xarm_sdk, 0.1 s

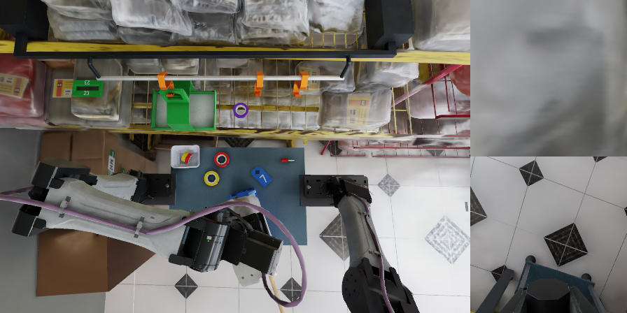R -483 -176 101, -25 -9 -96, -33 94 -1, 22. L -117 -30 186, -17 -30 -94, -35 91 -22, 64. Camera 0 -4 775, 13 2 -99, 1 -100 -2
right.set_servo_cartesian([-483.4, -175.9, 101.0, -179.6, -15.7, -160.9])
right.set_gripper_position(211)
left.set_servo_cartesian([-116.6, -30.0, 186.3, -166.6, -15.2, -162.4])
left.set_gripper_position(610)

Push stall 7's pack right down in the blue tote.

right.set_servo_cartesian([-483.6, -175.8, 100.8, -179.7, -15.7, -161.0])
right.set_gripper_position(190)
left.set_servo_cartesian([-110.8, -30.3, 173.1, -166.4, -14.1, -162.4])
left.set_gripper_position(223)
